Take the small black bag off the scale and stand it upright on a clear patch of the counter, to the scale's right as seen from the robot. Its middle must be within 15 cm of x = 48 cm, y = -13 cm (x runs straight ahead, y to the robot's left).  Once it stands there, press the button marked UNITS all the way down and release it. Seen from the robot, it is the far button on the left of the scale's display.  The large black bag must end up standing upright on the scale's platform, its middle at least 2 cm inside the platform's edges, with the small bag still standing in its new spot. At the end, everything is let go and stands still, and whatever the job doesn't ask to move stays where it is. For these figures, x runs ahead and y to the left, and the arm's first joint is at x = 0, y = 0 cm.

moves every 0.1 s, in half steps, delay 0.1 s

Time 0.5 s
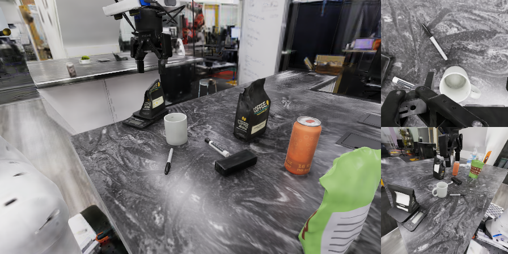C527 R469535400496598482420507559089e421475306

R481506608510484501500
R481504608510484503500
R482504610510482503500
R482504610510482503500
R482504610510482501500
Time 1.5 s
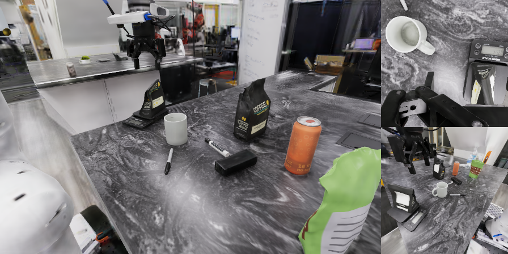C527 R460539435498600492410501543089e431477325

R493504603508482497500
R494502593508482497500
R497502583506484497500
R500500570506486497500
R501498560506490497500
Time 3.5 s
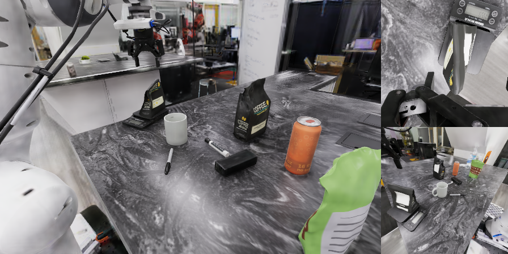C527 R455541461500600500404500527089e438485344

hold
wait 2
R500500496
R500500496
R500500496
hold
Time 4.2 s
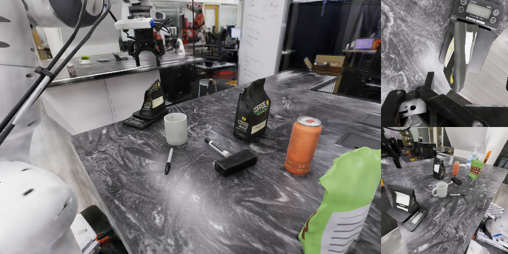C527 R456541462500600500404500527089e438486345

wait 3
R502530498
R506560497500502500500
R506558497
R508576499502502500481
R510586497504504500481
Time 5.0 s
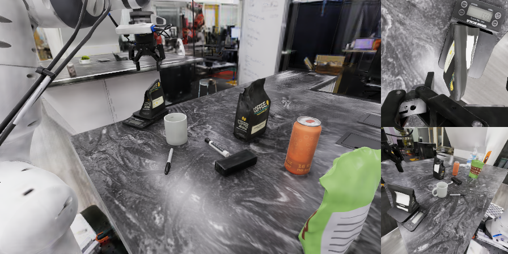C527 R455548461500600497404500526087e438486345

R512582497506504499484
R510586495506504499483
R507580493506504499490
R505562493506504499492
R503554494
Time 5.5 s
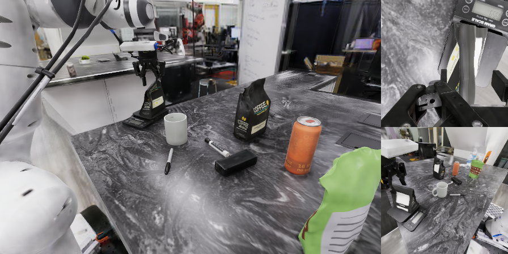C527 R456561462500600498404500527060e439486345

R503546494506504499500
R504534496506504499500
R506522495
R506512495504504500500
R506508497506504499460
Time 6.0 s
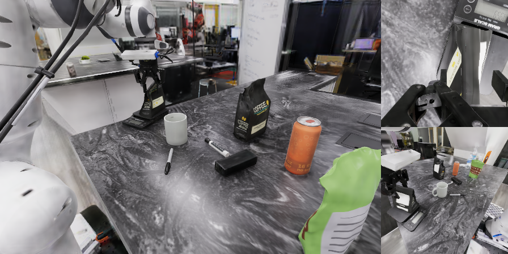C527 R456567461500600498404500526060e439486345

R506506497506504499460
R506506495504504500460
R501502492502504500460
R497496492502502500463
R495494494502502500472
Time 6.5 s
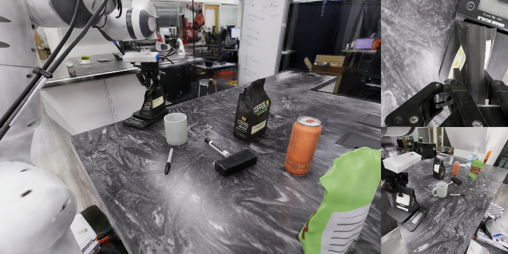C527 R457569461500600499404500527025e439486344

R496494496500502500479
R496496498500502500481
R496498502500502502481
R498500502500500502482
hold
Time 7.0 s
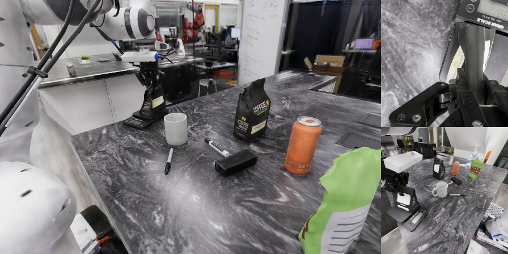C527 R457568461500600500404500528018e438485343

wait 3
R500488502
R500476502
R500462502
R500450502
R500458498
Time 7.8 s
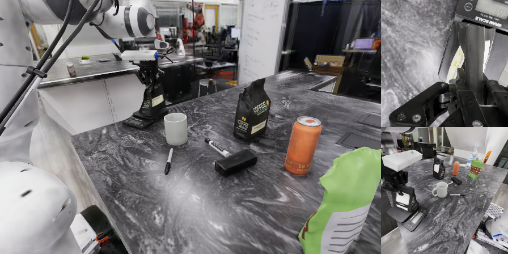C527 R457565461500600502404500528018e438485342

R500472496
R500484496
R498492496
R498494496
R498494496
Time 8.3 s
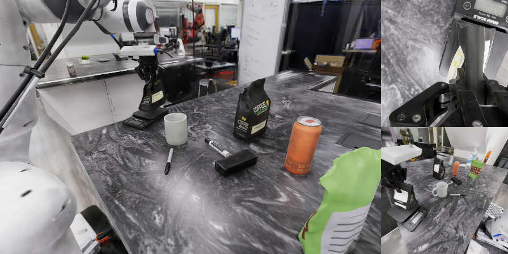C527 R457562461500600502404500529018e438484342

R498494498
R498496502
R498500504
R499504506
R499506506
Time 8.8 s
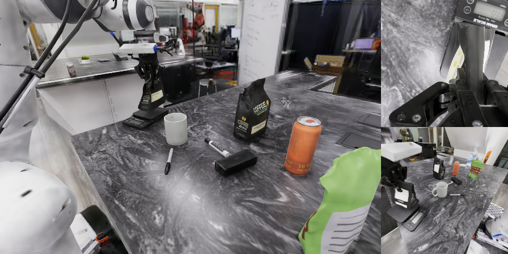C527 R457561460500600500404500528018e438484342

R498504504
hold
hold
hold
hold
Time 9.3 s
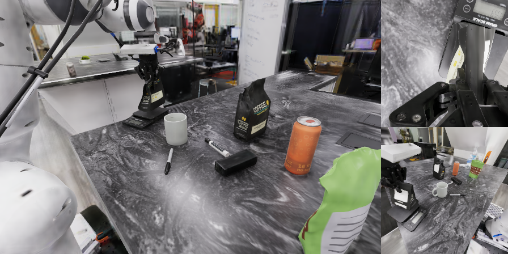C527 R456562461500600500404500528018e438485342

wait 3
R499500468
R495500438
R496500436
R496498414500498498490
R495498400
R494500388504496498490
R498502408506496495490
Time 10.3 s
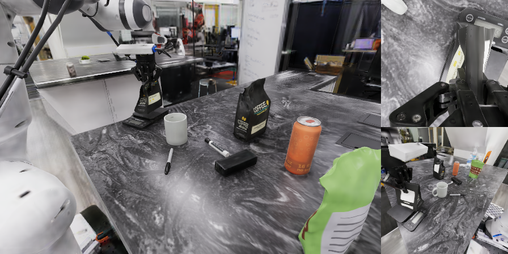C527 R454561450498600497403499526018e434481334

R500504406508496495490
R501506402508496495490
R500508392508496495490
R504506409508498495490
R502504407508498495490
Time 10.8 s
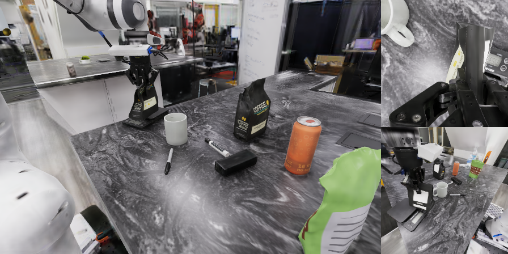C527 R453561436498600496403499522018e428476322

R500504404508498497490
R499506394508496497490
R502506413508498495490
R504506409510498495490
R504506407510496495490
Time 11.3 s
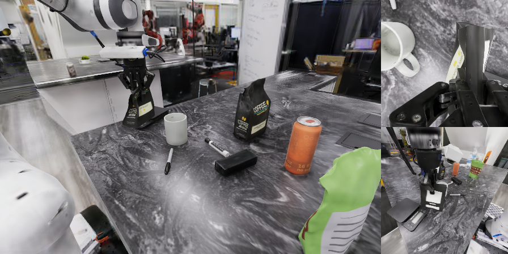C527 R451561421498600496402499520018e421475309

R505508397510496497490
R507506417510496495490
R508506413510496495490
R510506409508496495490
R513508398508496497490
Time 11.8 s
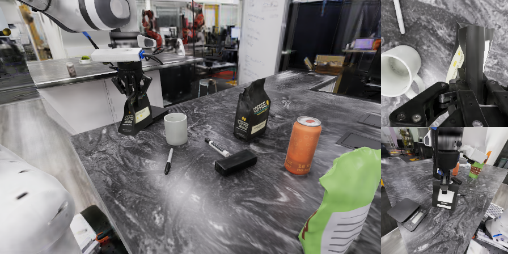C527 R452561405499600497401500516018e414476295

R511508417508498497490
R518506412508496499490
R524506410506496499490
R533506401504494500490
R529506419504496498490
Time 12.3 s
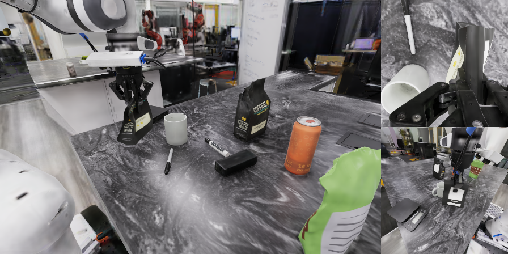C527 R455561392499600498401499514018e409479284

R543506424504496496490
R560508426503496494490
R575510421501494494490
R565510436501496494490
R571508445501496494490
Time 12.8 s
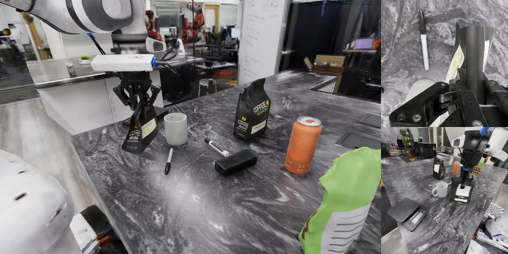C527 R463561381497600499401497511018e407481277

R580508455501496494490
R595508457501494494490
R579508467501496494490
R586510476501496494490
R595510486501494492490
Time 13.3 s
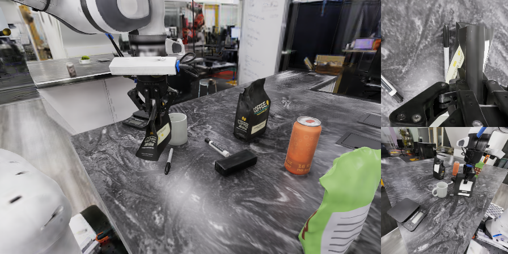C527 R475562373497600500400497508018e407481277

R609508488499494492490
R594506492499496494490
R596510494499496494490
R602514493499494494490
R606514491499494492490
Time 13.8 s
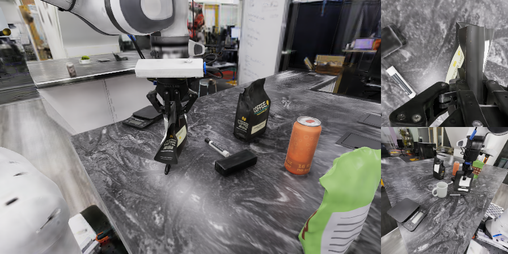C527 R490563370497600500400497504018e412479282

R595528490499496492490
R582536493499498494490
R566540496499498494490
R552534497499498492490
R540530498499498492490
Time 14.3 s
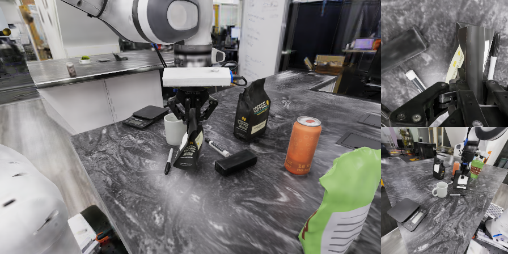C527 R501568369496600500400496503018e417477287

R530528499499498492490
R524526498501498492490
R522526496501498492490
R520526494501500492490
R517526492501500492490
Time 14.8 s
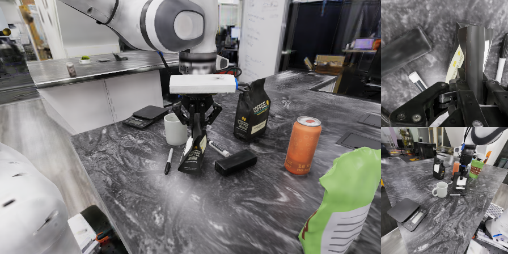C527 R503571369497600499400497502018e419476290

R515528493501500492490
R515526493501500492490
R515520493501500492490
R515516493501500492490
R515512493501500492490
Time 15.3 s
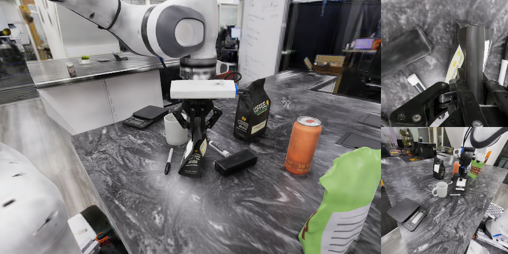C527 R503574369496600499400496502018e420476291

R517510492501500492490
R515510493501500492490
R511508493501500494490
R506506495
hold
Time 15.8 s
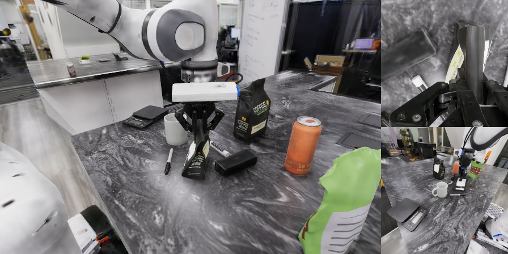C527 R505575368499600500400499502018e420476291

hold
hold
hold
hold
hold
hold
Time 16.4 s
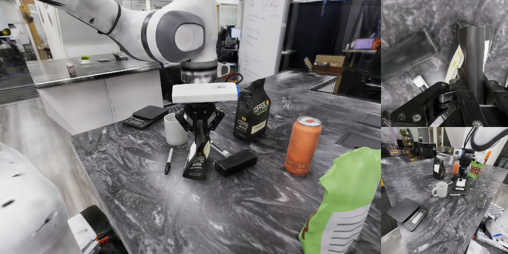C527 R505575368500600500400500502018e419476290

hold
hold
hold
hold
R500500500500500500532
R500500500500500500532
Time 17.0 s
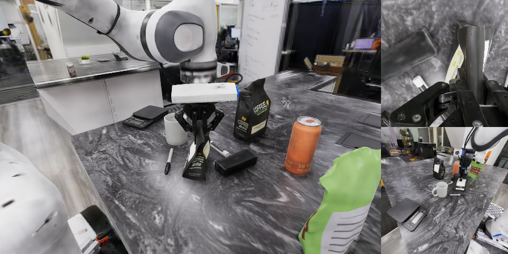C527 R505575368500600500400500502018e419476290

R500500502500500500531
R500500502500500500522
R500500502500500500513
hold
hold
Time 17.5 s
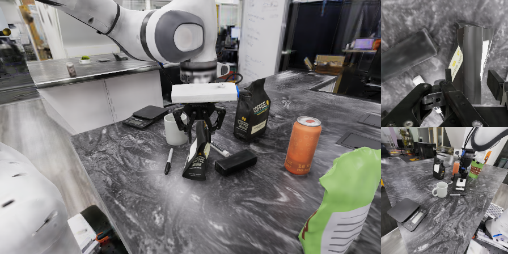C527 R505575368500600500400500502049e419476290

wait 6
R500468500
R500438500
R496394504
R489362507
R468376527498502502500
R450404547498506502500
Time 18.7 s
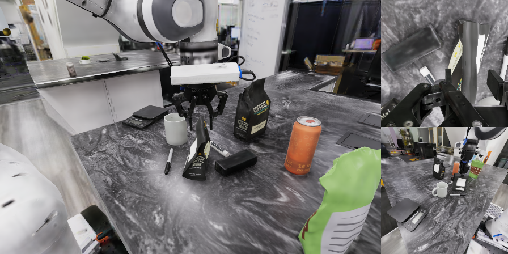C527 R505560369502600502400502502049e417477288

R433434562498510504500
R424468571499512506493
R422488575499514508493
R422500575499514508495
R441502557499512508500
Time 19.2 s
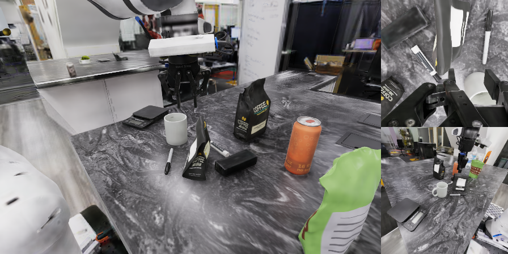C527 R494552381504600503400504508042e415477287

R445506559499512508495
R444510565501514508495
R437512578501514508500
R450510567501512506500
R448512571501512506495
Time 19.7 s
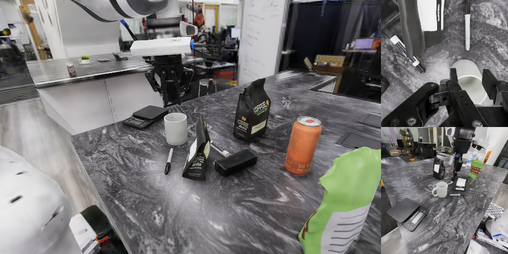C527 R485554390503600502401503513037e415476289

R446514575503514506495
R439514584503514506500
R450512571502512504500
R448512573502512504494
R444514575503512506494
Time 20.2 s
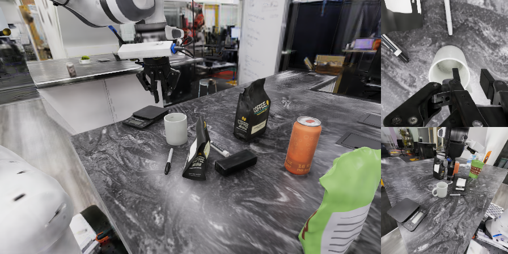C527 R476556401504600504402503520031e416476293

R435514584503514506500
R448512569501512506500
R446514573501512506495
R442514575501512508495
R435516584503514508500
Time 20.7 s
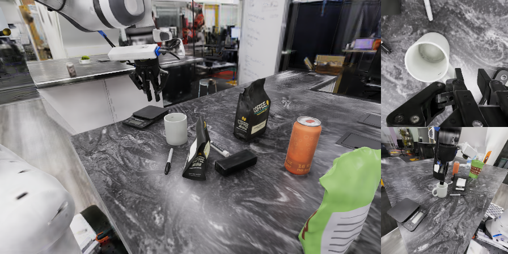C527 R467558411505600505404504526022e417475298

R446514571501512506500
R444516573501512506495
R440516576501512506495
R435518584501514506500
R446516569501512506500
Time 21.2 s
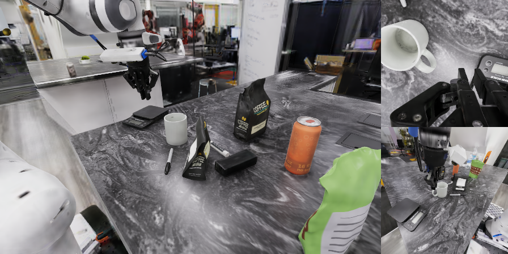C527 R456560424506600507406503533015e420475305

R446516571501512506494
R446518575500512504494
R439518582500514504500
R450516569498510504500
R450522569498510502495
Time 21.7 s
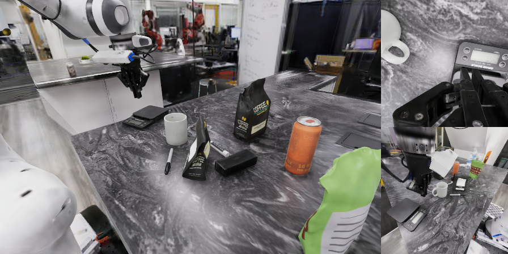C527 R447562434505600509408501539009e422475312

R450526573498512502495
R443530581498514502500
R452526567498512502500
R454540566498512502500
R457552564498512502500
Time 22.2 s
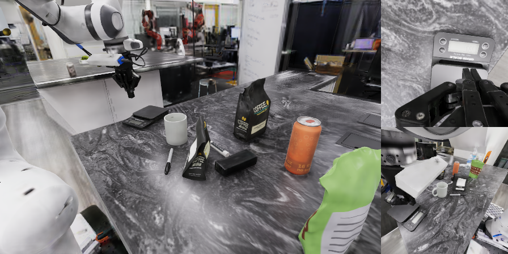C527 R437565444506599509410501545004e425476321

R454560566498514502490
R464550551498510502496
R475554538498508502500
R486554527498506502500
R492556519498506502500
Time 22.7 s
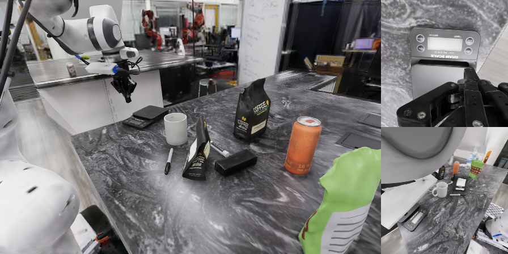C527 R431574452506599510413501550000e428478329

R491554515
R493544509
R492538505
R494534501
R494534499
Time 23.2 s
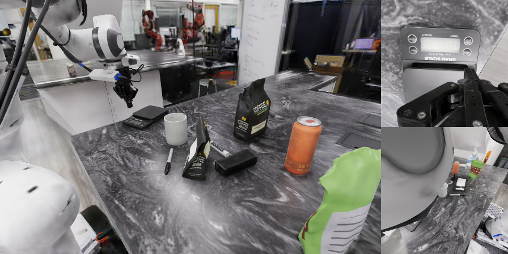C527 R431580454506599510414500550000e429480333

R494534499
R494534499
R494534499
R496530498
R496524498
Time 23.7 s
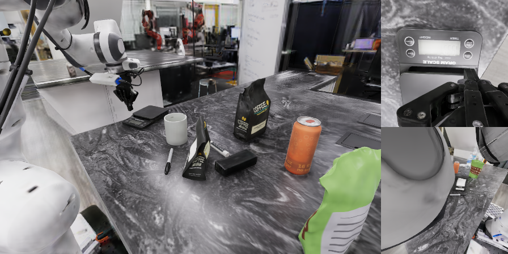C527 R431584454506599510414500550000e429480334

R496520498
R496516498
R496514498
R496514498
R496510500
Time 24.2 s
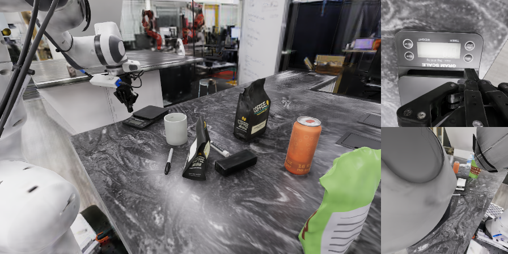C527 R431585454506599509414500551000e430480335

R498506500
hold
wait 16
R500512500
R502526500
R500534500
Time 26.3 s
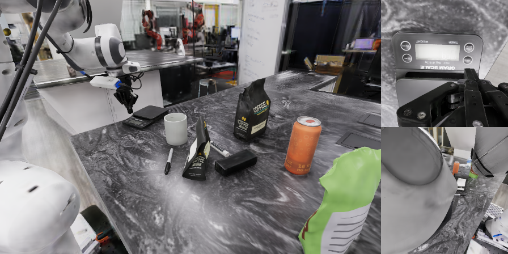C527 R430586454506599509414500551000e430481336

R500544500
R500542500
R500538500
R500530500
R500526500
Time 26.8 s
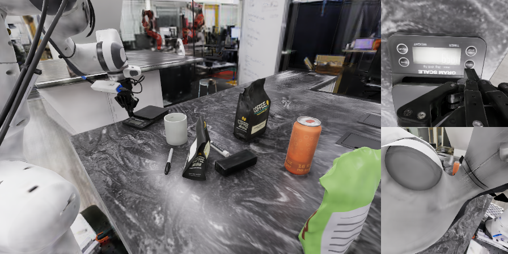C527 R430591454506599509414500551000e431481337

R500526498
R500528498
R500532498
R500534498
R500534498
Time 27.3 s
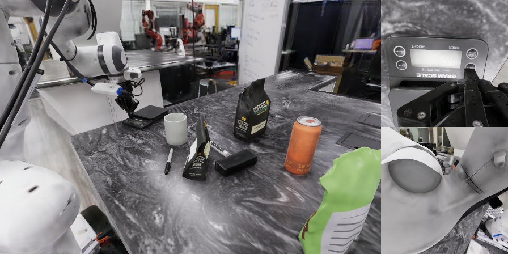C527 R430593454506599509414500551000e431482338

R500532498
R500532498
R500532498
R500532498
R500532498
R500532498
R500532498
R500532498
R500532498
R502500498
R502468498
R527430490500504502514
R552396479500506502506
R587386460498508502512
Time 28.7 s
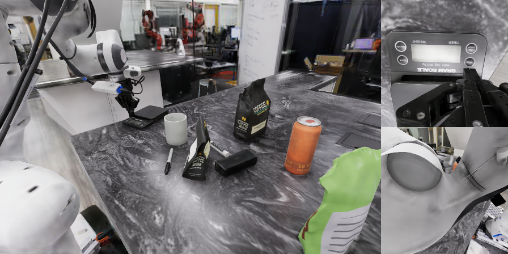C527 R432589455507599511415500552007e431481336

R608390448496508502500
R604414447496506502516
R592436450496504504509
R578450455496502504507
R551470463495500507500
